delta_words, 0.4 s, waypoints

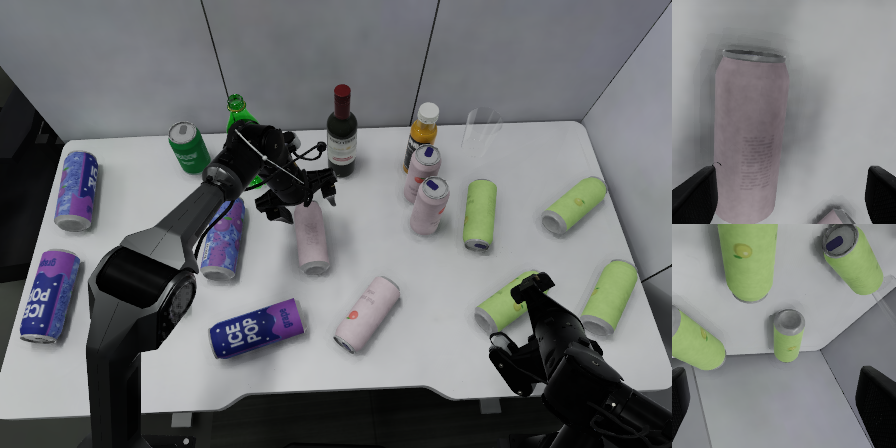R 310 669 207, 27 73 63, -58 -40 71, 88. L -51 748 423, 31 95 5, 92 -31 24, 79. Camera 870, 0 89 46, 100 0 0

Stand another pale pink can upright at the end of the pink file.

R right 0 tipaway 0 open 1 L left 10 down 29 tipnear 1 cw 6 tipleft 4 open 1
